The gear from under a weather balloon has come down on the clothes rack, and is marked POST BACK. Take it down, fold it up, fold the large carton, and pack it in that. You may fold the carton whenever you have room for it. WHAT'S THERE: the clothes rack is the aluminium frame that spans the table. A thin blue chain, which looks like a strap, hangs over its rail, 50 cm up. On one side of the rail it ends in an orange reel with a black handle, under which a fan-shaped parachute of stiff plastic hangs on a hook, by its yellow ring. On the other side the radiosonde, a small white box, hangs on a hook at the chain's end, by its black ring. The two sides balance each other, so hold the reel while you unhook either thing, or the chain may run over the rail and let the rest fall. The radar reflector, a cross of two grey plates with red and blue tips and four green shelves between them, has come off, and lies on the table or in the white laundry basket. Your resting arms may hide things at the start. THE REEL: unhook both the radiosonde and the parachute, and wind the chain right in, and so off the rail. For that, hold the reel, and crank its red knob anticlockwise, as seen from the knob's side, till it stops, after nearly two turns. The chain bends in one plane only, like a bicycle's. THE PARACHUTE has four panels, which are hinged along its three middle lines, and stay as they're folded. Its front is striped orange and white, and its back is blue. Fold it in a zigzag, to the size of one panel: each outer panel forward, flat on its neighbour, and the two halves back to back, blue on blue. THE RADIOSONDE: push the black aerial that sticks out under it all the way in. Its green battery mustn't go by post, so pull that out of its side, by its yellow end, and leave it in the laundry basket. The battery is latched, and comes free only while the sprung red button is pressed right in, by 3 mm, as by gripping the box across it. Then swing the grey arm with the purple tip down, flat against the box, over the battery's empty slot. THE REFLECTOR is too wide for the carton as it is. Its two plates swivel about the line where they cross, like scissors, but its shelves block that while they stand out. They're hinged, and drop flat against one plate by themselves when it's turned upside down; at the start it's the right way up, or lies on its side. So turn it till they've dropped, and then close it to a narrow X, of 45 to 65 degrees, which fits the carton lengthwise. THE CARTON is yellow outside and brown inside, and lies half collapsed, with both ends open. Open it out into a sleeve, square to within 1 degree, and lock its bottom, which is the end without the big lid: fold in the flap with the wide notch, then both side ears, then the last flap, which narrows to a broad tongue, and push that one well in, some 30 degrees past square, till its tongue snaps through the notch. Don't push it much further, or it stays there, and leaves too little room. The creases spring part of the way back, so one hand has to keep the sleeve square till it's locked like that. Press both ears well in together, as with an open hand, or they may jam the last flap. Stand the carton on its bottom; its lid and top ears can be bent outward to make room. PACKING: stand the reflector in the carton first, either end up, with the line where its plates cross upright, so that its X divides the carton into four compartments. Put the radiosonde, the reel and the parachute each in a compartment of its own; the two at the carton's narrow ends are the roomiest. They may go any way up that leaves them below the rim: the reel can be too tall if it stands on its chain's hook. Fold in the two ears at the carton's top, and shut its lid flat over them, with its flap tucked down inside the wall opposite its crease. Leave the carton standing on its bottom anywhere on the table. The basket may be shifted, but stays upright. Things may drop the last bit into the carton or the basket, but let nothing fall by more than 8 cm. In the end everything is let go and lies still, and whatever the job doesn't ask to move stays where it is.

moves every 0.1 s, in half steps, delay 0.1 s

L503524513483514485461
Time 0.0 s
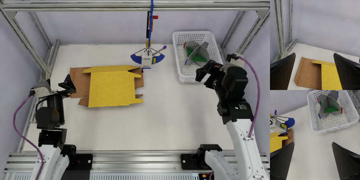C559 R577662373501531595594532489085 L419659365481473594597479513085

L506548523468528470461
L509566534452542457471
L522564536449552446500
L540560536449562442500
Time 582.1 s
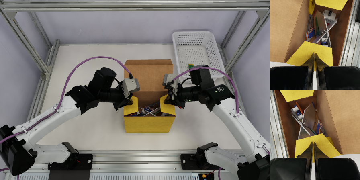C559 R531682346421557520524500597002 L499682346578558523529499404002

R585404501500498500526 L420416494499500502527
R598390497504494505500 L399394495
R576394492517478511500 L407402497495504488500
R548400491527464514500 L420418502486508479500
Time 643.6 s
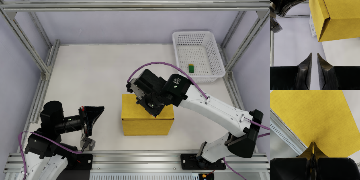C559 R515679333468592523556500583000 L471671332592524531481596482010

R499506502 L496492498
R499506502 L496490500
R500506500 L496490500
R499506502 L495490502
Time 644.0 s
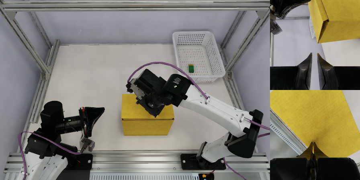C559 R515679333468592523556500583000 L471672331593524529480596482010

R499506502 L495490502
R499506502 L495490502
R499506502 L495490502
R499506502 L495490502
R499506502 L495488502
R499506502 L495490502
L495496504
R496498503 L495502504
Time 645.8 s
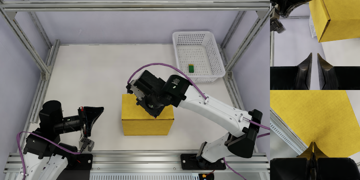C559 R516681332469593522556500583000 L471670331592525530480596481010

R496504503
R496514503
R496522503
R495522504
R495528504
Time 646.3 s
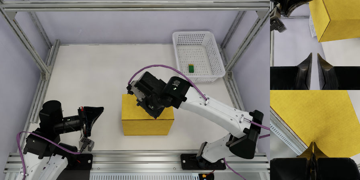C559 R516682332467592523556500583000 L471670331592525530480596481010

R495534504
R495540504
R494546503497500494500
R495552504496500491500
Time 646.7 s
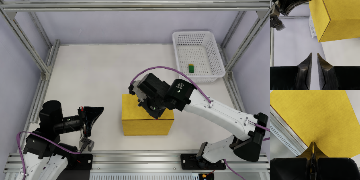C559 R516682332463590525556500583000 L471670331592525530480596481010

R496556503496500491500
R496552503494500490500
R496552503493500487500
R496552503491500486500
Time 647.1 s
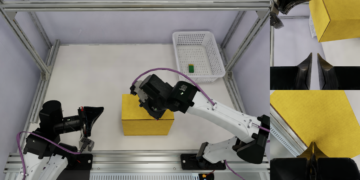C559 R516682332460588526556500583000 L471670331592525530480596481010

R496552503491500486500
R496552503492500485500
R496552500492500485500
R496552500492500485500
R497552501492500485500
R497552501491500486500
R497536501493500487500
R499518502494500490500
R499502502497500494500
R499486502
R500468500499500497500
R500458500502500501500
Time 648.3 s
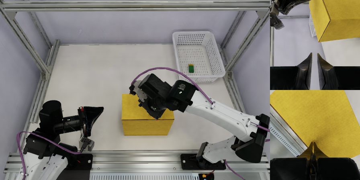C559 R516682332462589525556500583000 L471670331592525530480596481010

R500458500
R496462503503500506500
R494470503503500506500
R494474503503500506500
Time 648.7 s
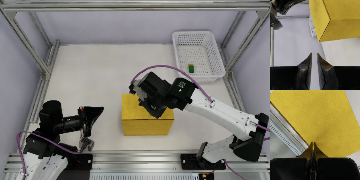C559 R516680332464590524556500583000 L471670331592525530480596481010

R493472505505500507500
R490472506505500507500
R490472506505500507500
R490472506505500507500
R490472506505500507500
R490472506505500507500
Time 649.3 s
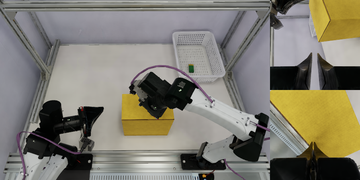C559 R517680332465590524556500583000 L471670331592525530480596481010

R490476506505500507500
R495486502
R498496499
hold
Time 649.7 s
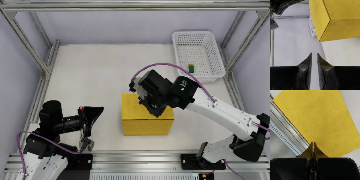C559 R516677332462589526556500583000 L471670331592525530480596481010

hold
R513472497505500507540 L500500500500500500540
R527446496509500514540 L500500500500500500540
R537426494512500520540 L500500500500500500540
R534430495512500520540 L500500500500500500536
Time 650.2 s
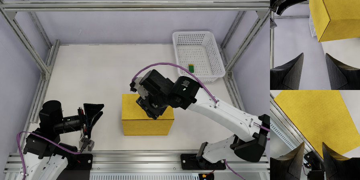C559 R517675332460588527557500582040 L471670331592525530480596481049

R532440494512498515540 L500500500500500500532
R526458493508496511529 L500500500500500500519
R521468495505496507507
R520468497505496507500
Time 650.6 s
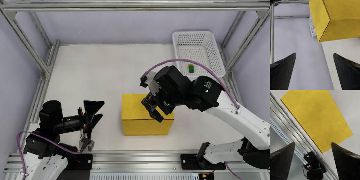C559 R521665331453582532557501582082 L471670331592525530480596481083

R517468498507498508500
R514472498505498507500
R513476497506496505500
R510478498506496505500
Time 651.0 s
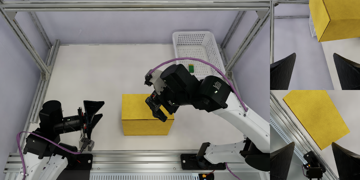C559 R524661331450580534557501582083 L471670331592525530480596481083

R510478498506496505500
R510478498506498505500
R507482499504498505500
R504488500
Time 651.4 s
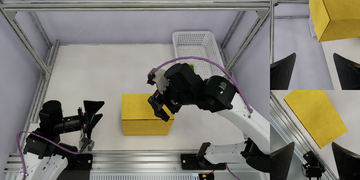C559 R525659330448578535557501582083 L471670331592525530480596481083

R504494502
R502494501
R501494503
R499494502
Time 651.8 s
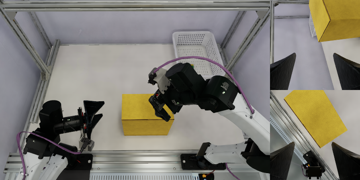C559 R525658330448578535557501582083 L471670331592525530480596481083

R499494502
R499494502
R499494502
R499494502
R499494502
R499494502
R499494502
R499496502
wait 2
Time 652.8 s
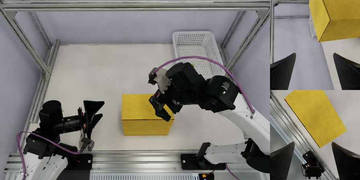C559 R525658330448578535556500583083 L471670331592525530480596481083

hold
hold
hold
hold
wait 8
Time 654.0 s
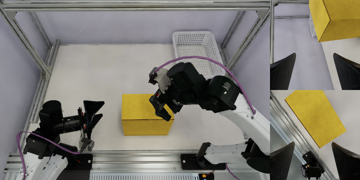C559 R525657331447577535556500583083 L471670331592525530480596481083

done
